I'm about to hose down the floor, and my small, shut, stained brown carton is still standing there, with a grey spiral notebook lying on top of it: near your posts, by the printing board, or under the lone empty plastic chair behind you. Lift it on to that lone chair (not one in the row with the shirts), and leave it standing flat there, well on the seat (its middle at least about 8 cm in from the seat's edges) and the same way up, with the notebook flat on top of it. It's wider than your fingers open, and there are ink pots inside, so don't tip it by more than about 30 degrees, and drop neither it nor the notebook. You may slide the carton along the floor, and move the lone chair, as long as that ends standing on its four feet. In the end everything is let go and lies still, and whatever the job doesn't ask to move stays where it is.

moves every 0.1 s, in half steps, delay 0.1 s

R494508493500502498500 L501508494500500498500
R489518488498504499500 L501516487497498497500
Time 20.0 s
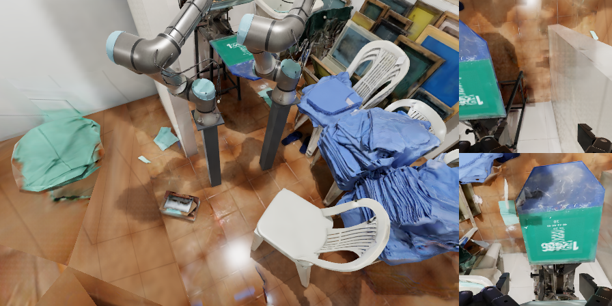C556 R562643618487587547406504467088 L447650577483589542406498466088

R484526483497506497500 L503524481497498495500
R480532478497506497500 L503530477495496495500
R480534476497506497500 L504534474494496493500
R477536475495508497500 L504534472494496493500
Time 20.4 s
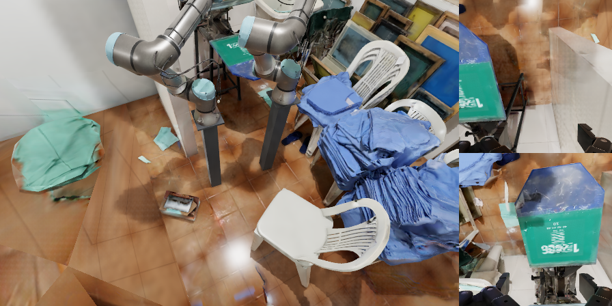C556 R560646616489588547405504469088 L447653575484590541406499465088

R477538475495508497500 L504536472494496493500
R477538475495508497500 L504536472494496493500
R483530480497506497500 L503528479495498495500
R483530480497506497500 L501528479495498495500
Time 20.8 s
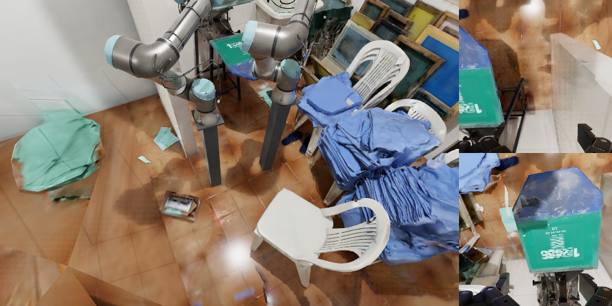C556 R558650613491589545404505472088 L447657572486591538407501464088

R483530480497506497500 L501528477495498495500
R480532478497506497500 L500530475495498495500
R480534476497506497500 L500532473494496493500
R480536476497506497500 L502534473494496493500
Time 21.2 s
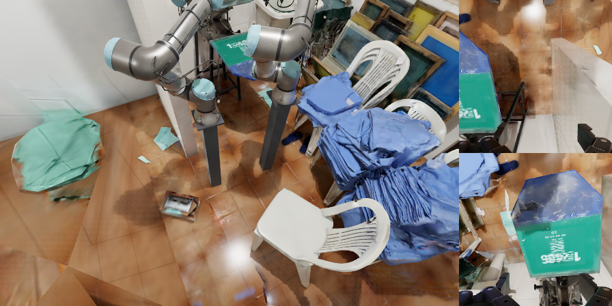C556 R556654611494589544403506475088 L447660570488592536407502463088

R479536474497506497500 L502534473494496493500
R479536474497508497500 L502534473494496493500
R479536474497508497500 L502534473494496493500
R483530480497506497500 L501526479497498495500
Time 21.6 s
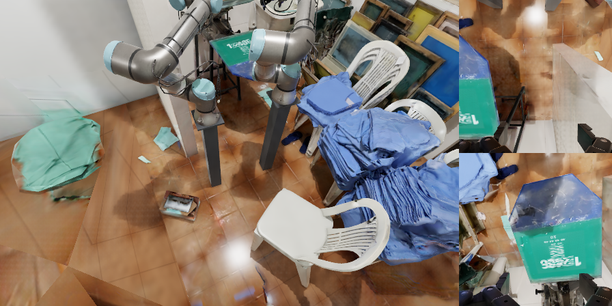C556 R553658608496590543403507477088 L448664566490594534408504462088

R483530480497506497500 L499528480497498495500
R483530480497506497500 L497528480497498495500
R482532478498506499500 L497530478497496495500
R482534476498506499500 L497532478494496493500
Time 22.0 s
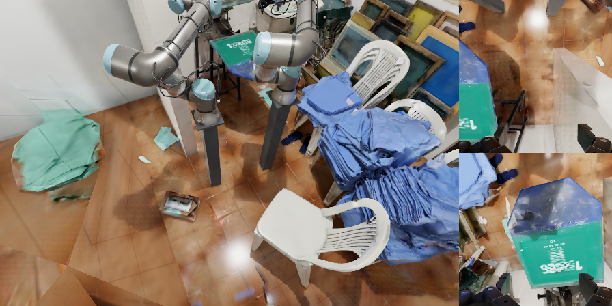C556 R551662605498591542402508480088 L448668564492594532408505461088

R481536474498506499500 L498532476494496493500
R481538474497506497500 L498534476494496493500
R479538474497506497500 L498534476494496493500
R479538474497508497500 L498534476494496493500
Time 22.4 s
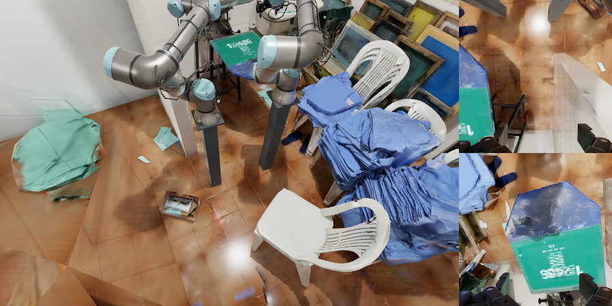C556 R549666602500591541402508482088 L447672561494595530409507459088

R485530479499506496500 L498526482497498495500
R485530479500506498500 L498526482497498495500
R485530479500506498500 L495526481497498495500
R484532477500506498500 L493530481495498495500
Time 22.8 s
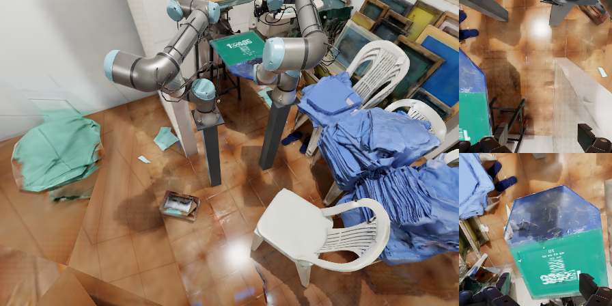C556 R547670599503591540402510485088 L447675558496596528410508458088

R482534476500506498500 L493532479495496495500
R481536474497506497500 L493534479495496495500
R481538474497506497500 L492534477495496495500
R481538474497506497500 L492534477495496495500
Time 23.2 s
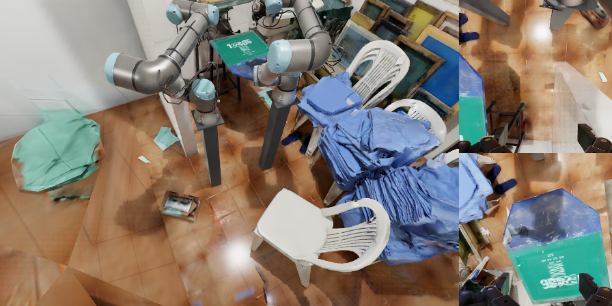C556 R545674596504592540401510487088 L446679556497597525410509456088

R481540474497506497500 L492534477495498495500
R485532479 L494526483497498495500
R485532479500506498500 L494526483497498495500
R485532479 L492526483497498495500
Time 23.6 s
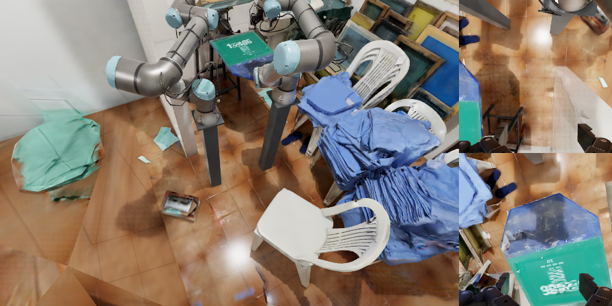C556 R542678593507592539401511490088 L445683553499597523411510455088

R484534477500506498500 L489530482495498495500
R484536475500506498500 L489532480495496495500
R483538473498506499500 L487534481495496495500
R483538473498506499500 L487534481495496495500
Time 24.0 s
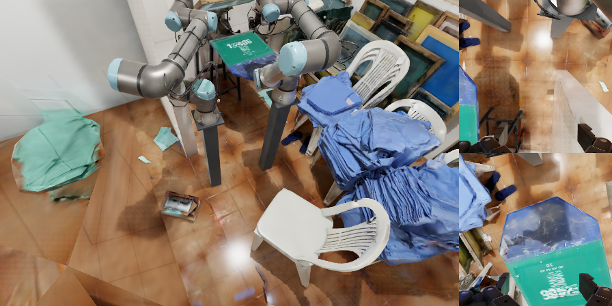C556 R541682591508592538401512492088 L444687551500598521412511454088

R483538473498506499500 L487534479495496495500
R483538473499508496500 L487534479495496495500
R487530479500506498500 L490526484
R487532479500506498500 L490526484
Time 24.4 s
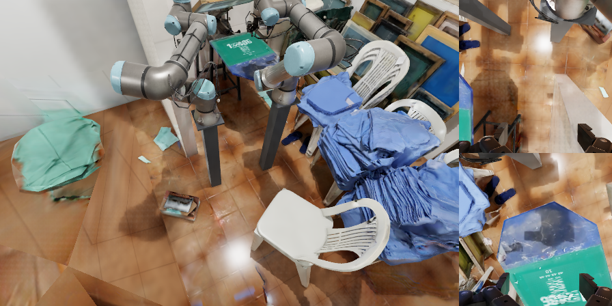C556 R539686588510592537401513494088 L443691548502598519413511452088

R487532479 L488526484497498497500
R484534477500506498500 L486528483497498495500
R484536475500506498500 L486532483495498495500
R483538473499506496500 L483532481495496495500
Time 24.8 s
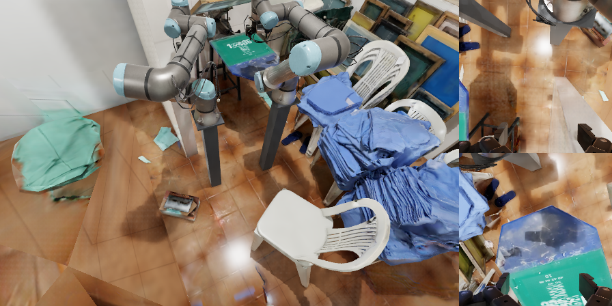C556 R537690585511592537401513497088 L441694546503598518414512451088

R483540471499506496500 L483534481495496495500
R483540471499506496500 L483534481495496495500
R483540471500506498500 L483534481495496495500
R488530478 L488528484497498497500
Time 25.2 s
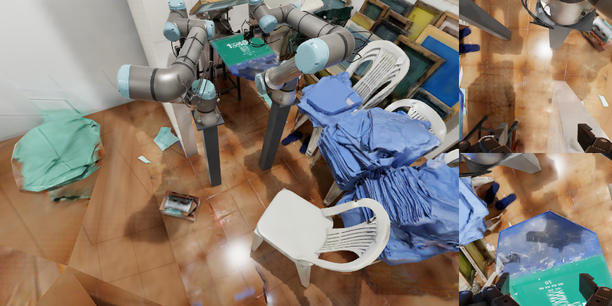C556 R535694582513592536401515499088 L439698544505599516415512449088

R488530478500506498500 L488528484497498497500
R488532478 L486528485497498497500
R488534474500506498500 L484530483497496495500
R485536473 L484532483495496495500
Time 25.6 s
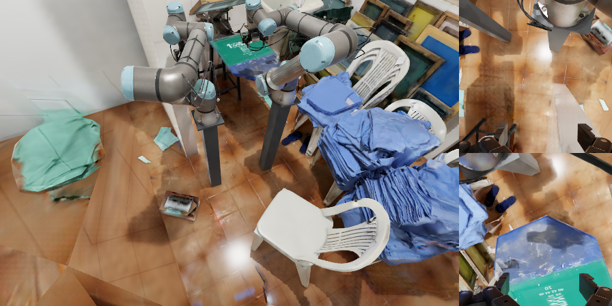C556 R533698579515592536401515502088 L437701542506599514415513448088

R485538473500506498500 L481532482495496495500
R485538471500506498500 L481534482495496495500
R485538471500506498500 L481534482497496495500
R485538471501506498500 L481534482497496495500
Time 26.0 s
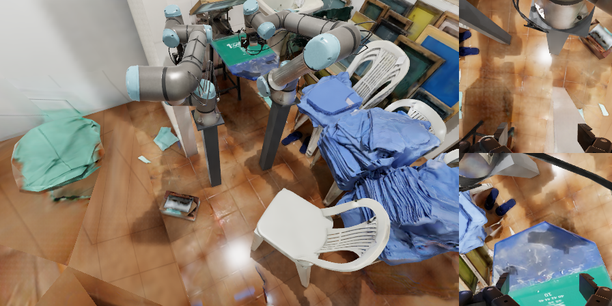C556 R531703576516592535401516504088 L435705540508599512417514447088

R488530478 L486526487
R488530478501504498500 L486526487
R490532476500504498500 L484528485497498497500
R489534474500506498500 L484530483497496497500
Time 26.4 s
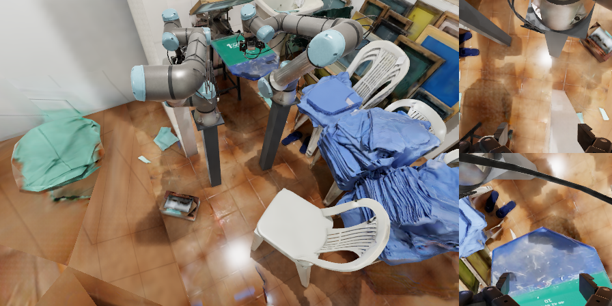C556 R530706573518592535402517506088 L433709538510599511418515445088

R489536472500506498500 L482532484495496495500
R487538470501506498500 L481532482495496495500
R487538470501506498500 L481534482495496495500
R487538470501506498500 L481534482497496495500
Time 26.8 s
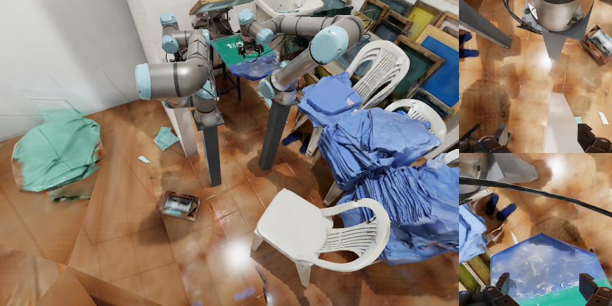C556 R528711569519592535402517508088 L431712536511599510419515444088

R487538470501506498500 L479534482497496495500
R490530476 L485526487
R490530476 L485526487
R490532476500504500500 L484526485497496497500
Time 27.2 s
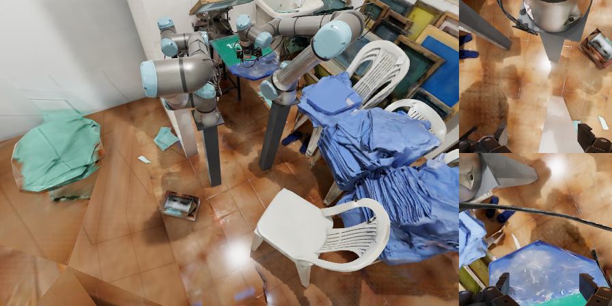C556 R527715566521591535402518511088 L429716534513599509420516442088

R489534474500506500500 L482530484497496497500
R489536472502506500500 L482532484495496497500
R489538470501506498500 L481534482495496495500
R489538470501506498500 L481534482495496495500
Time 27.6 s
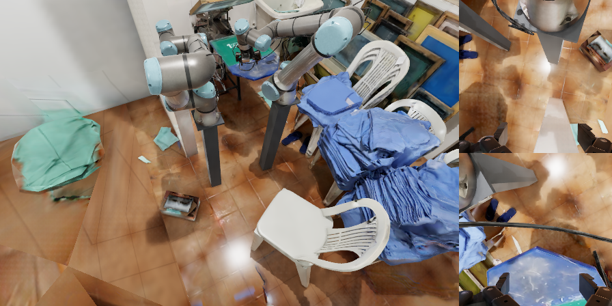C556 R526719563522591535403518513088 L427719532514599508421516441088

R488538468501506498500 L479534482497496495500
R488538468501506498500 L479534482497496495500
R492530475 L485526487
R492530475 L485526487
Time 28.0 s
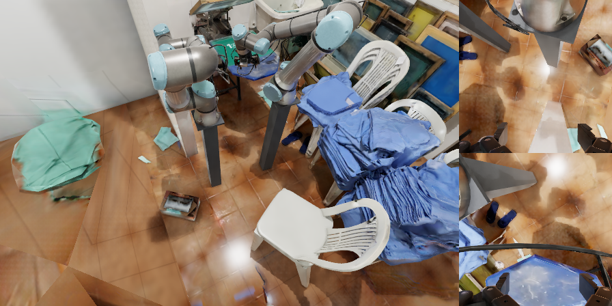C556 R524723559523591535403519516088 L425723530516598506422517439088

R492530475502504500500 L484526485497496497500
R491532473 L484528483
R491536471502506500500 L482532484497496497500
R490536469502506500500 L481532482495496497500
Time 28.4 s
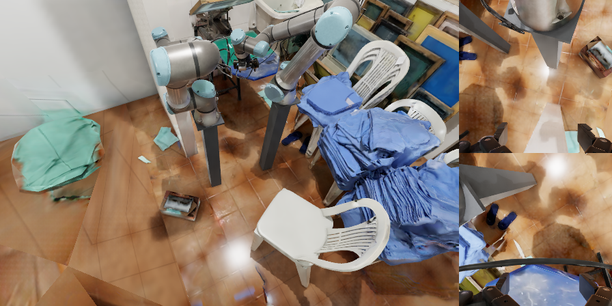C556 R523727556524591535403519517088 L423727528517598505423517438088

R490538469502506500500 L481534482495496497500
R490538467502506500500 L481534482495496495500
R492538467502506500500 L481534482497496495500
R494530475 L484526485
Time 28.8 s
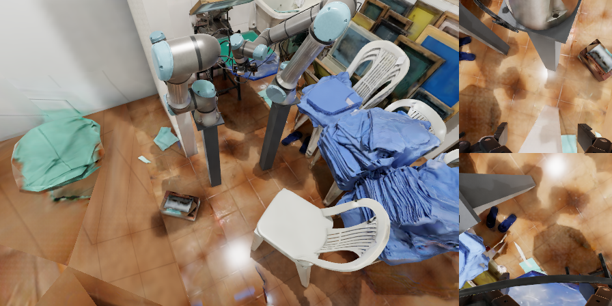C556 R522731553525590535404519520088 L420730526519598504425517436088

R494530475 L484526485497496497500
R494530475502504500500 L484526485
R493534473502506500500 L484528483497496497500
R493536471502506500500 L482532484497496497500
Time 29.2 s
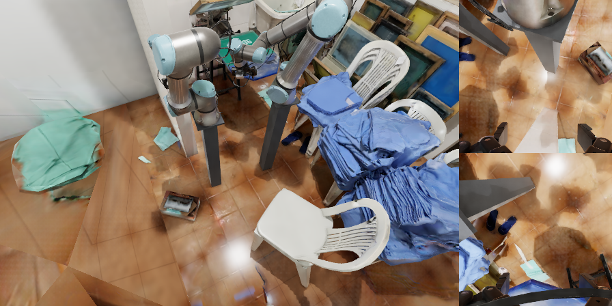C556 R521735550526590535404519522088 L418734524520598503426517435088

R494538468502506500500 L481532482497496497500
R494538468 L481534482495496497500
R494538466502506500500 L481534482495496497500
R494538466 L481534482495496497500
